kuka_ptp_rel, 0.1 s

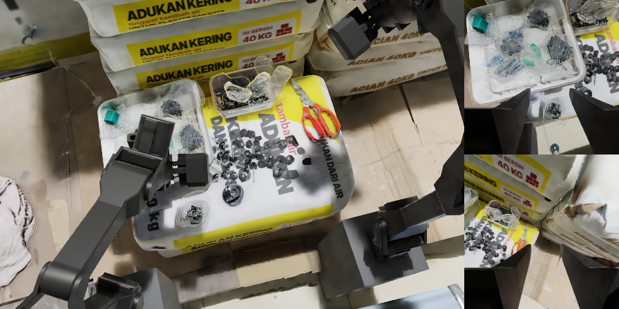R joints 0 86 102 -74 0 -26, 349 -271 379, 52 0 -85, 37 -90 23, 39. L joints -31 72 41 -33 -2 -18, 246 128 156, 39 -20 -90, -24 -96 11, 53. Camera -86 79 1025, 35 -9 -93, -25 -97 0

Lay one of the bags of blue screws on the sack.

R: GRIP(40.3)
L: PTP_REL {A1 2.26, A2 4.51, A3 3.79, A4 -0.78, A5 1.10, A6 0.97}
L: GRIP(52.1)
